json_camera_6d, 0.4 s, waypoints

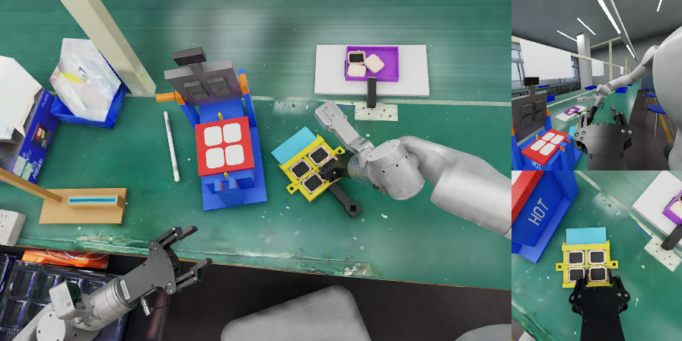R 175 -14 865, -21 -6 98, 79 -60 13, 44. L -96 121 586, 82 -55 -17, 46 81 -36, 49. Camera 857, -12 -35 -93
{"right": {"position": [0.175, -0.014, 0.865], "rotation": [-0.576, -0.799, -0.172, 0.790, -0.598, 0.135], "gripper": 0.044}, "left": {"position": [-0.096, 0.121, 0.586], "rotation": [-0.337, -0.220, -0.915, 0.462, 0.809, -0.365], "gripper": 0.049}}

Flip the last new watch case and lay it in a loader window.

{"right": {"position": [0.175, -0.013, 0.868], "rotation": [-0.576, -0.800, -0.169, 0.791, -0.598, 0.132], "gripper": 0.031}, "left": {"position": [-0.096, 0.121, 0.586], "rotation": [-0.340, -0.221, -0.914, 0.463, 0.807, -0.367], "gripper": 0.050}}
